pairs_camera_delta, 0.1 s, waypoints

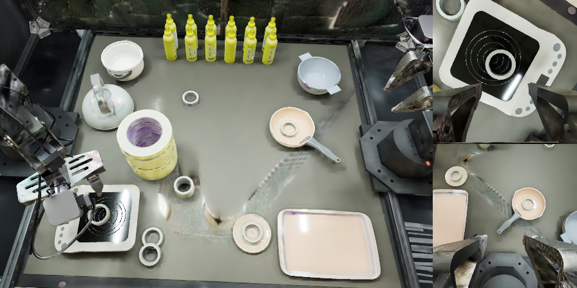R 332 -86 579, -52 41 75, 0 -88 48, 43. L -277 116 652, 8 64 77, -88 41 -25, 54. Camera 730, 2 -48 -88

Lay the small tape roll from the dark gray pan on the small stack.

R: position x=+0 y=+0 z=+0 rotation rx=-0.1 ry=+0.0 rz=+0.7 grip=+1 | L: position x=-1 y=+0 z=+2 rotation rx=+0.2 ry=-0.1 rz=+0.3 grip=+1
